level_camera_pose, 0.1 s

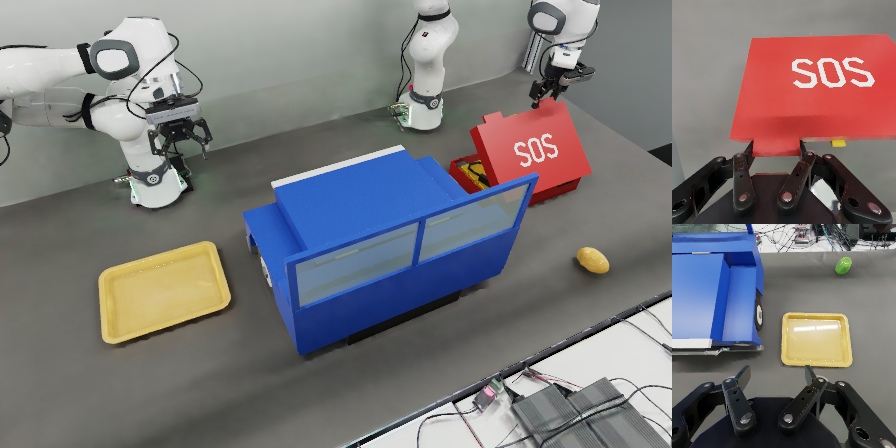R -383 743 948, 14 94 -31, -91 0 -42, 84. L 684 831 1373, -2 100 5, -91 0 -42, 66. Camera 1077, 0 71 70, 100 0 0
R404686487514594469409500458084 L671708593498600505409500458066

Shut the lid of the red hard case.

R404686487514594469409500458085 L668713597498600503409499459026
